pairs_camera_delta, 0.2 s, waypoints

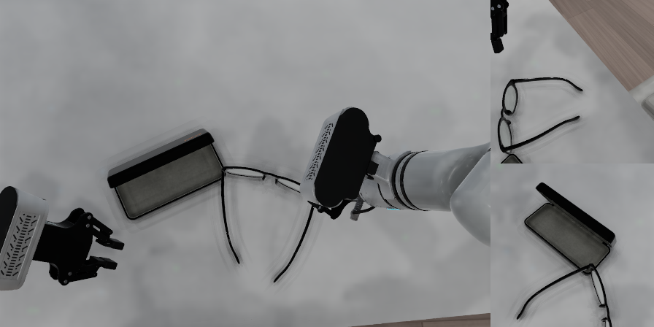R 93 23 797, -38 3 93, 38 -91 19, 23. L -171 113 776, 62 26 74, -34 94 -4, 19. Camera 924, 0 -27 -96

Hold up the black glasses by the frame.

R: position x=-1 y=+0 z=+9 rotation rx=+0.3 ry=+3.1 rz=+0.1 grip=-1 | L: position x=-6 y=+3 z=+2 rotation rx=+1.2 ry=-1.9 rz=+2.7 grip=-2
